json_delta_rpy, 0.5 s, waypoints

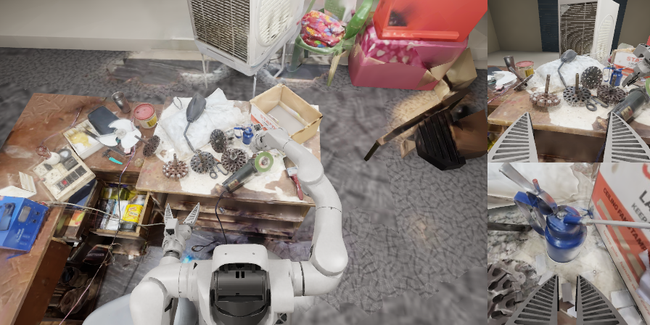R 740 -66 36, 46 17 -87, 35 -94 0, 28. L 336 255 192, 92 -1 -38, 0 -100 2, 119. Camera -94 -14 1311, 50 1 -87, -1 -100 -1

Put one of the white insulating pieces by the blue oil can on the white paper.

{"right": {"position": {"x": -2.4, "y": 0.9, "z": -15.4}, "rotation": {"roll": 0.4, "pitch": 0.1, "yaw": 0.1}, "grip": 0.17}}
